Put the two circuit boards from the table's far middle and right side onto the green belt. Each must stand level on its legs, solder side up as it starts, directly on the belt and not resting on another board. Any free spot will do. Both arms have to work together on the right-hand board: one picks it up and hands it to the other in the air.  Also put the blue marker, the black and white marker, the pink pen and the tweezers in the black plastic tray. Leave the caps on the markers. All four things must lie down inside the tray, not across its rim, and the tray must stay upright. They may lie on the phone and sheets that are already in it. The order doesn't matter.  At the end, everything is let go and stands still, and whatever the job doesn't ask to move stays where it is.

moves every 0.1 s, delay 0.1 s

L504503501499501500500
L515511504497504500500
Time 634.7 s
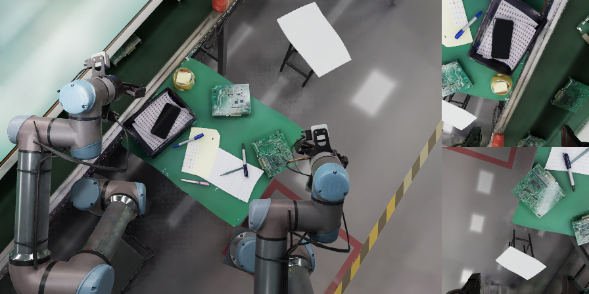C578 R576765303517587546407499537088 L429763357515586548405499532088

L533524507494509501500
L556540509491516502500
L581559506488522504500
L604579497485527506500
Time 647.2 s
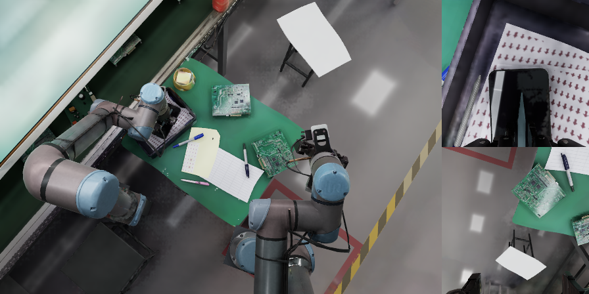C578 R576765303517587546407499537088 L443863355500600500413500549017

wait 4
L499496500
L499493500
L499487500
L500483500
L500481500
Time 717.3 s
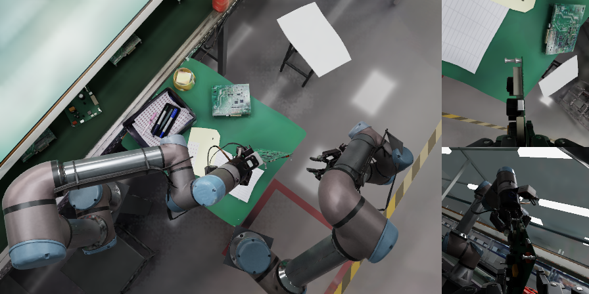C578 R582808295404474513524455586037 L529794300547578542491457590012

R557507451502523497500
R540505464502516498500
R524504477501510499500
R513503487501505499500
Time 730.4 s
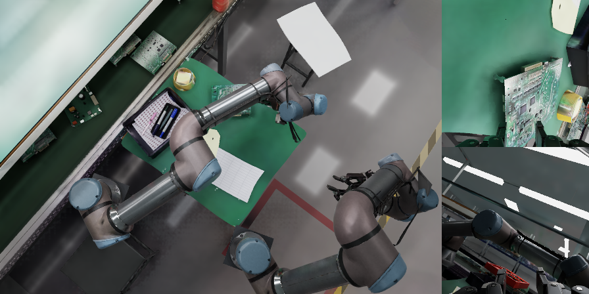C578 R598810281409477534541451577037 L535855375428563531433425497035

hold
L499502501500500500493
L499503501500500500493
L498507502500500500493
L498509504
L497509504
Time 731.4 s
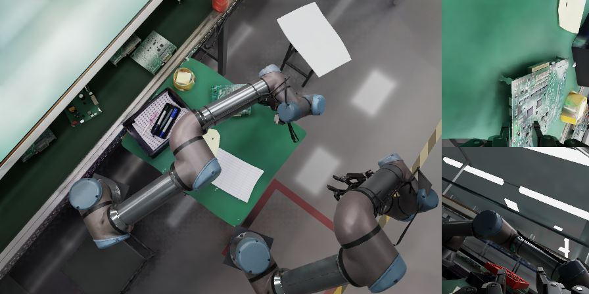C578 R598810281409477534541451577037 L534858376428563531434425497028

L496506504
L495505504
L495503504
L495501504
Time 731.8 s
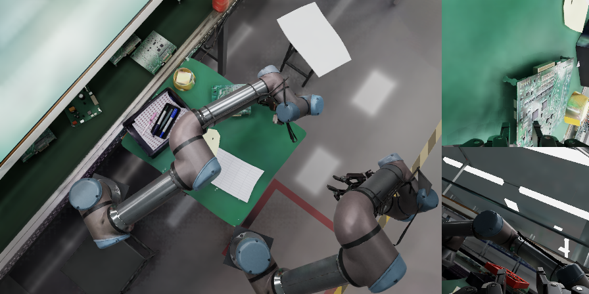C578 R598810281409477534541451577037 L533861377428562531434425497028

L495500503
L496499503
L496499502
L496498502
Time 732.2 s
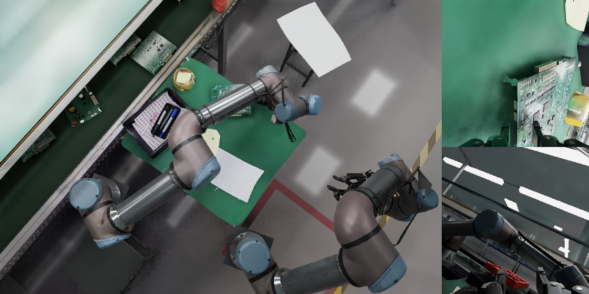C578 R598810281409477534541451577037 L532862377428562531434425497028

L496498502
L496497502
L496497502
L496497503
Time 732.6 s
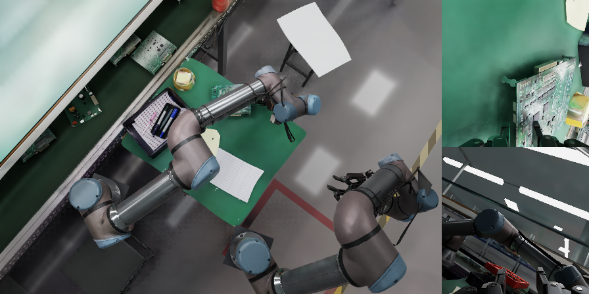C578 R598810281409477534541451577037 L531863378428562531434425497028

L496497503
L496497503
L497497502
L497497502
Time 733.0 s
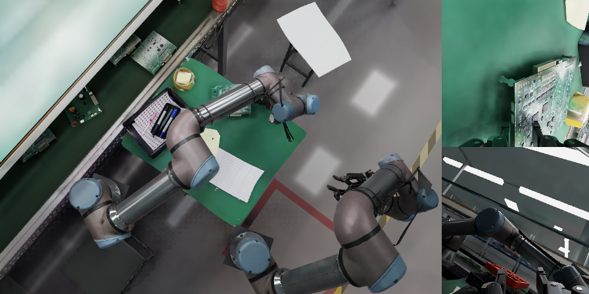C578 R598810281409477534541451577037 L530863378428562531434425497028

L497497502
L497497502
L497497502
L498497502
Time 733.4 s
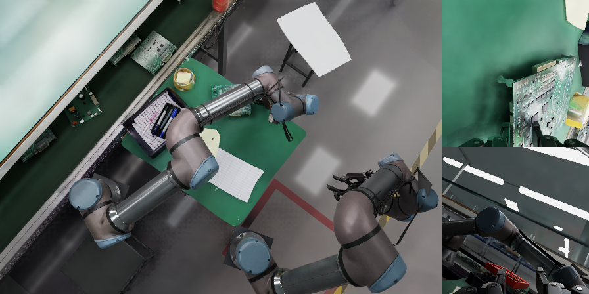C578 R598810281409477534541451577037 L530863378428562531434425497028

L498496501
L499496501
L500496501
L500496501
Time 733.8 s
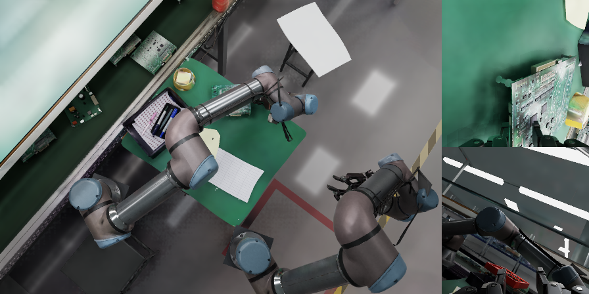C578 R598810281409477534541451577037 L529863378428562531434425497028

L500497501
L500498501
hold
hold
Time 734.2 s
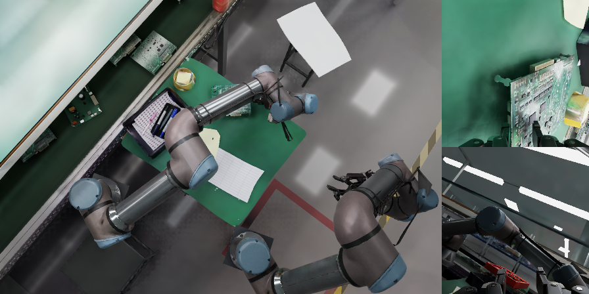C578 R598810281409477534541451577037 L529862379428563531433425497028

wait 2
L500497500
L500493500500500502500
L499487500500500503490
L499482500500500504490
L498482499500500505490
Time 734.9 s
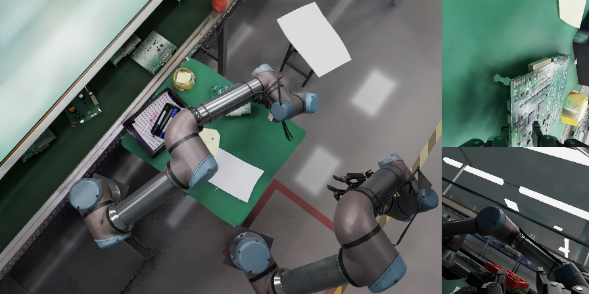C578 R598810281409477534541451577037 L529860379428562531434425497028

L496482498500500505490
L495481498500500506492
L494480498499500506493
L494483498499500505493
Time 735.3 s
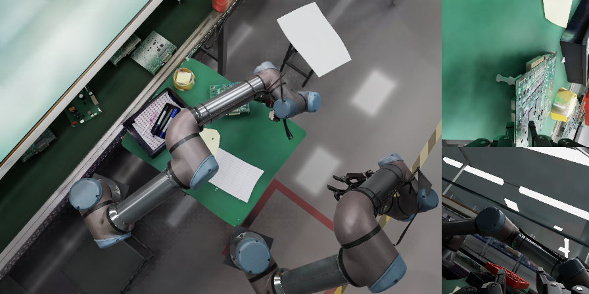C578 R598810281409477534541451577037 L528855379425559531437422497018

L493483498499500505487
L492483498500500505492
L490483498500500505493
L491485499500500505494
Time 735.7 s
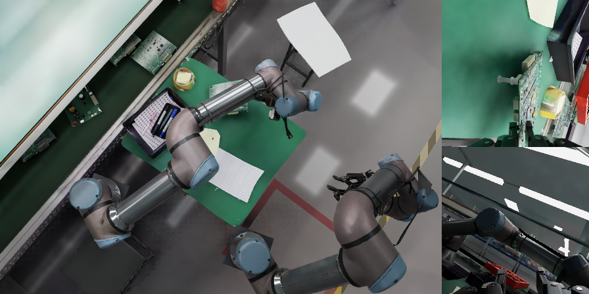C578 R598810281409477534541451577037 L526850379423556531440420497010

L490484498500500505491
L489481499500500504492
L487481499500500504492
L490483499500500503493
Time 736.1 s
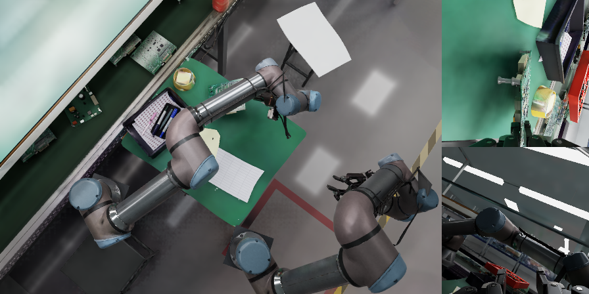C578 R598810281409477534541451577037 L524846378421553531444417497007

L492486499
L495484499
L498482500
L499479500
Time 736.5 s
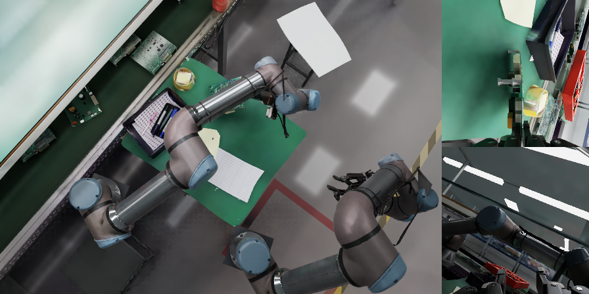C578 R598810281409477534541451577037 L522842378420551531446416498005

L500476500
L500475500
L500474500
L500474500
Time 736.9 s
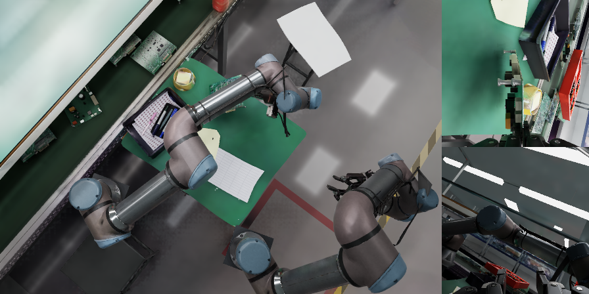C578 R598810281409477534541451577037 L522837378420551531446416498004

L500474500
L500480500
L500480500
L500480500
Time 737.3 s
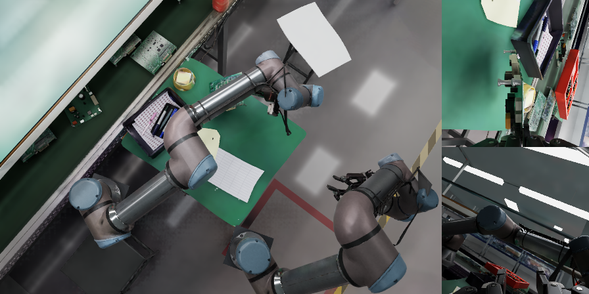C578 R598810281409477534541451577037 L522831378420551531446416498004

L500479500
L500478500
L500484500
L500485500
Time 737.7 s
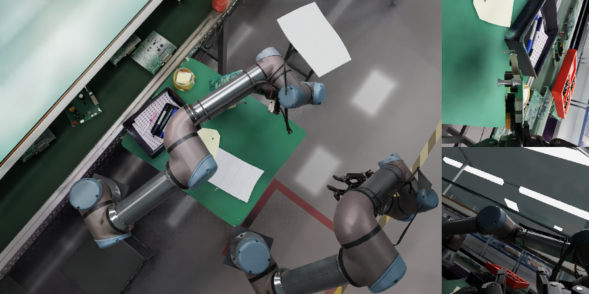C578 R598810281409477534541451577037 L522826378420551531445416497004

L500484500
L500482500
L500480500
L500485499
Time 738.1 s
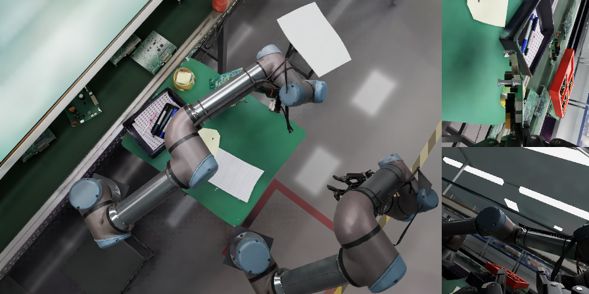C578 R598810281409477534541451577037 L522821378420551531445416497004

L500490499
L500496499
hold
hold
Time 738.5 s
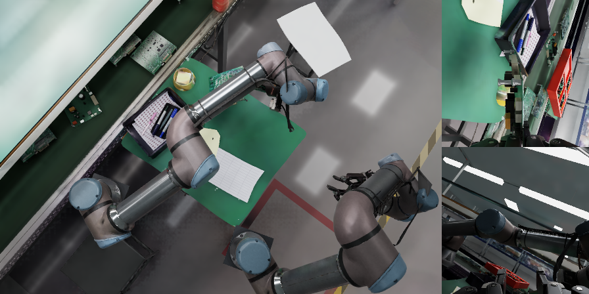C578 R598810281409477534541451577037 L522817378420551531445416497004

L500502500
L500502500
hold
hold
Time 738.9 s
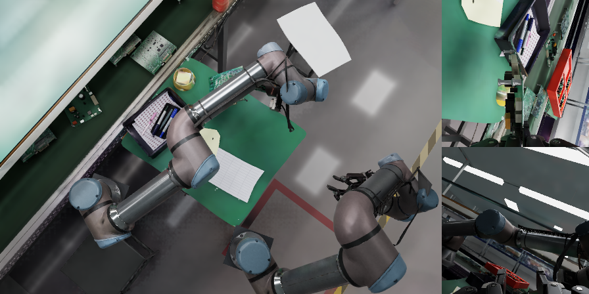C578 R598810281409477534541451577037 L522818378420551531446416497004

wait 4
L496503515
L484511556500502502497
L461522614500504506497
L463520607500503505497
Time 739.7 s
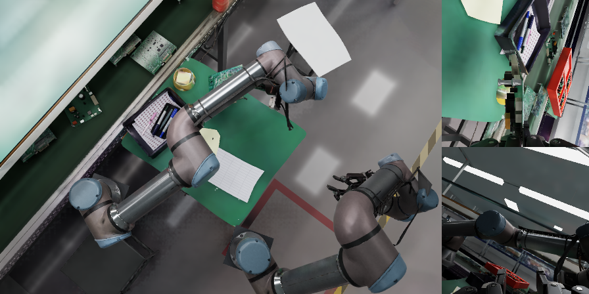C578 R598810281409477534541451577037 L521819383420550531446416498004

L433528653501504509497
L444522619501503508497
L455516589501502506497
L424520621501502510497
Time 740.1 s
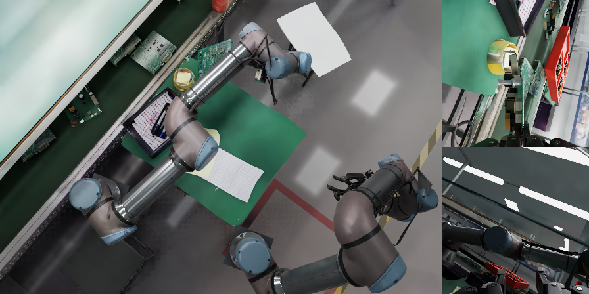C578 R598810281409477534541451577037 L509825414418546534451413499004

L437516594500502508497
L392521636500501514497
L410517606500501512497
L430512579500501509497
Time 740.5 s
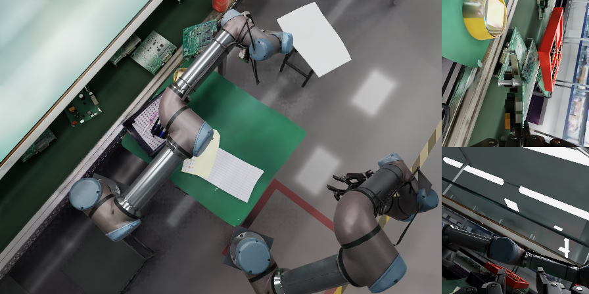C578 R598810281409477534541451577037 L493829440415539535458409499004

L398514595500500513497
L419511571499500510497
L383510588499499514497
L407503565500499511497
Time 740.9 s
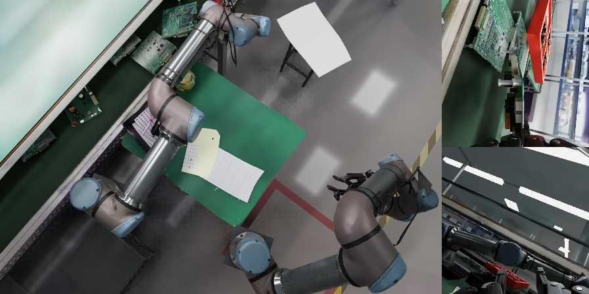C578 R598810281409477534541451577037 L472834462412530535467405499004

L394504565499498513497
L407502552499497512497
L431500537499498509497
L454499523499498506497
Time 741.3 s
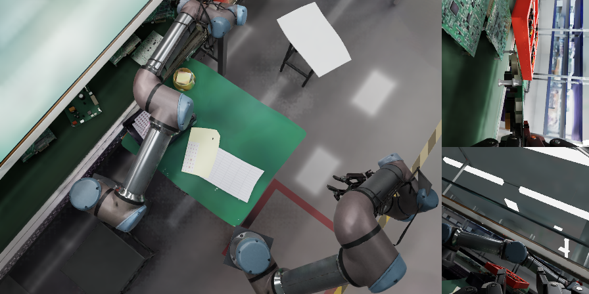C578 R598810281409477534541451577037 L448836479408521534477403500004

L475498512500499503497
L487498506
L494498503
L497498502
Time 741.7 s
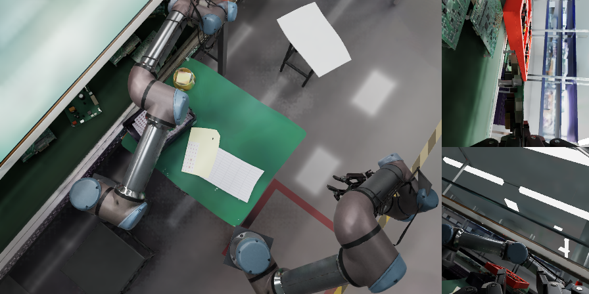C578 R598810281409477534541451577037 L440836483407518533481402500004

L499497501
L500496500
L500497500
L501498500
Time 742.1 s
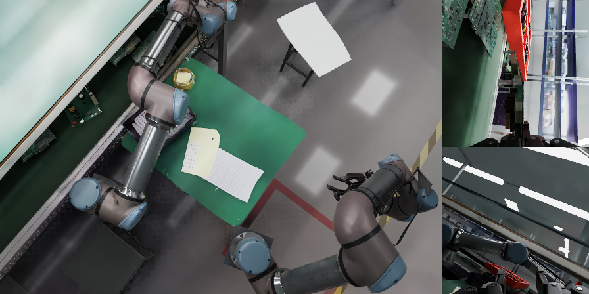C578 R598810281409477534541451577037 L439836483407518533481402500004

hold
hold
hold
hold
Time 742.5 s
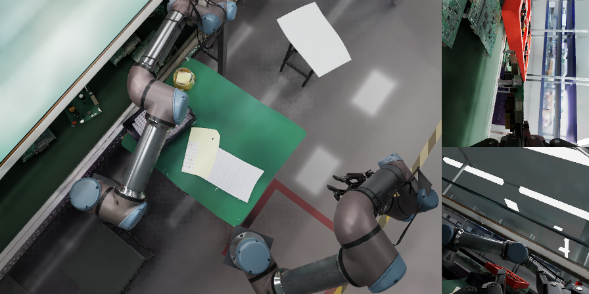C578 R598810281409477534541451577037 L439835483407518533481402499004

hold
L500502499
L500502499
L500502499
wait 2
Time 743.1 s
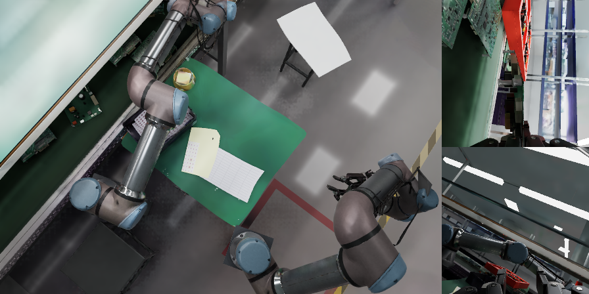C578 R598810281409477534541451577037 L439835483407518533481402500004

hold
hold
L500498501
L500498501
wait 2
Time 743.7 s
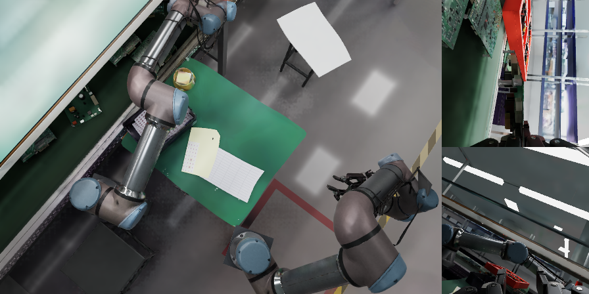C578 R598810281409477534541451577037 L439836483407518533481402500004

hold
hold
hold
hold
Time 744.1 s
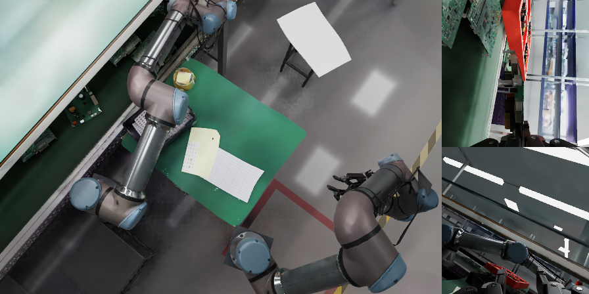C578 R598810281409477534541451577037 L439835483407518533481402499004

L500502499
L500502499
L500507500
L499512500500500499497
L499517500500500498497
L498519501
L498520501500500496497
L498519501500500496497
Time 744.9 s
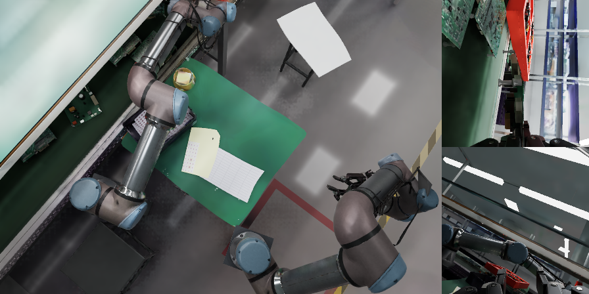C578 R598810281409477534541451577037 L439839483407519533480402500004

L498519501500500496497
L498517501500500496497
L498516501501500496497
L498517501501500496497
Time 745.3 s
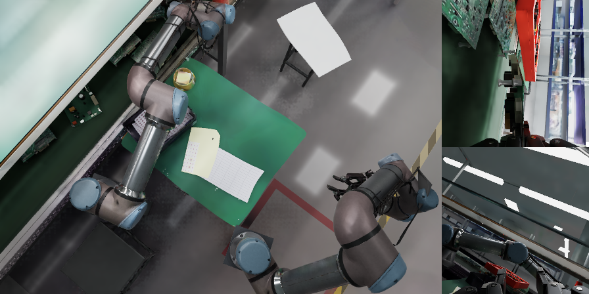C578 R598810281409477534541451577037 L439845483408522533477403500004

L498517501501500496497
L498517501501500496497
L498515501501500497497
L498514501
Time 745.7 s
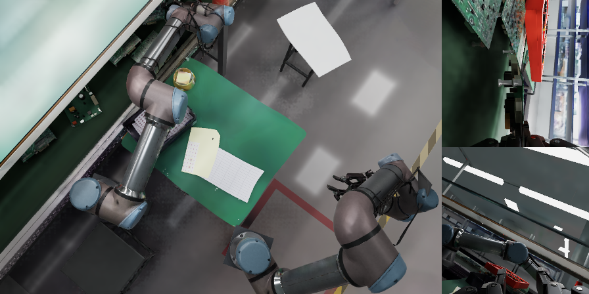C578 R598810281409477534541451577037 L438849484409524533474403500004

L499513500500500498514
L499513500
L501513500500500495507
L502515500500499493507
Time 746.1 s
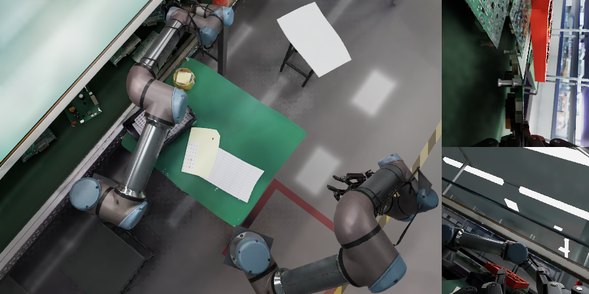C578 R598810281409477534541451577037 L438852484409526533473404499009

L503515500500499490500
L504515500500500489500
L504516500500500488508
L503515501501500487509
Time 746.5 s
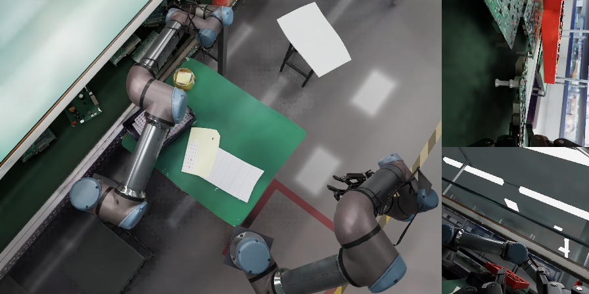C578 R598810281409477534541451577037 L439857483411532533466406500011

L502512501501500487514
L502512501501500488514
L501511501501500489509
L501509501501500490507
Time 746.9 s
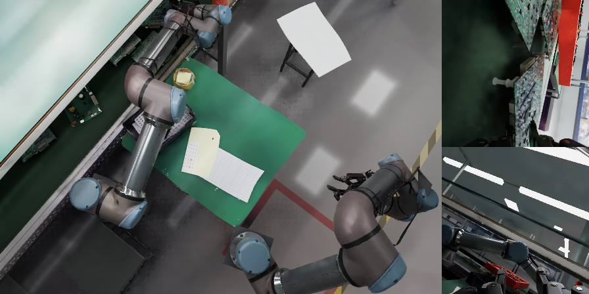C578 R598810281409477534541451577037 L440861483415541533457410500022

L502505501501500493500
L503501500501500495500
L506497499
L510495498
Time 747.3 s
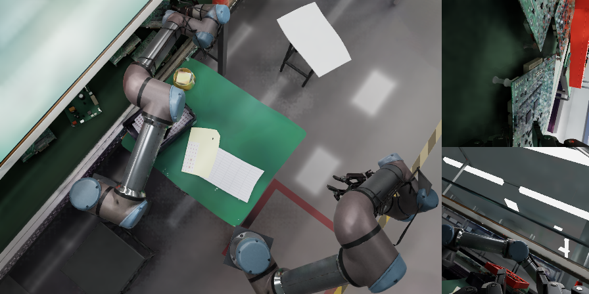C578 R598810281409477534541451577037 L440863483417546533451413500027

L513492497
L515490495
L515487495
L513486495
